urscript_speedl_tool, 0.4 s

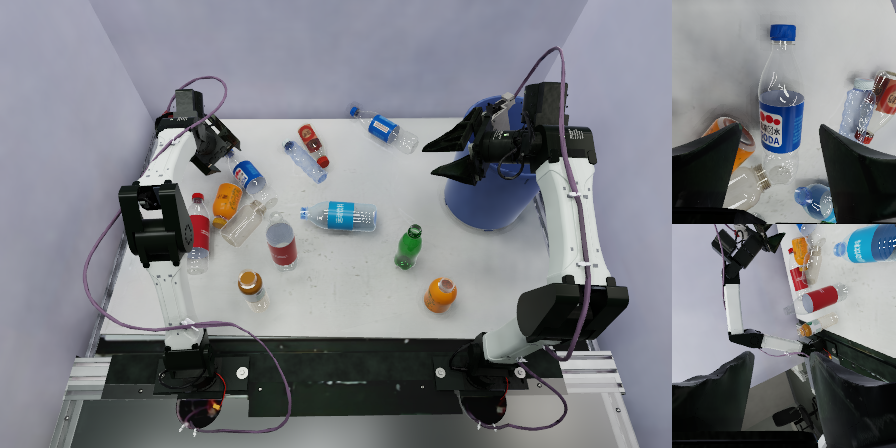R 185 595 496, -79 45 41, 39 89 -23, 55. L -293 845 705, 3 84 54, 72 -40 57, 74. Camera 951, 0 86 51, 100 0 0

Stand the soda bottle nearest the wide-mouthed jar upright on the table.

speedl(in_tool([0.002, 0.002, 0.003, 0.00, 0.00, 0.00]), a=5) # right
rq_move(102) # right
speedl(in_tool([-0.011, 0.008, 0.055, -0.10, -0.50, 0.01]), a=5) # left
rq_move(45) # left
